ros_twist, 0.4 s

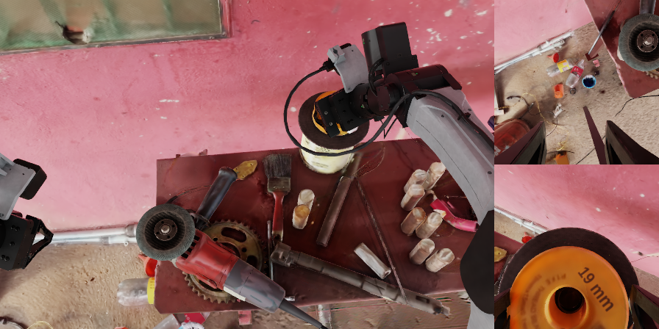R 510 -197 172, 51 26 -82, 44 -90 -1, 89. L 282 303 243, 36 -18 -92, -41 -91 1, 48. Camera 25 1 844, 49 -2 -87, -8 -100 -2

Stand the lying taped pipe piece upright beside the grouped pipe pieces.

right_twist: {linear: {x: -0.005, y: -0.003, z: 0.021}, angular: {x: 0.00, y: -0.01, z: 0.00}}
right_gripper: {position: 0.098}
left_twist: {linear: {x: 0.000, y: 0.000, z: 0.000}, angular: {x: 0.00, y: 0.00, z: 0.00}}
left_gripper: {position: 0.047}
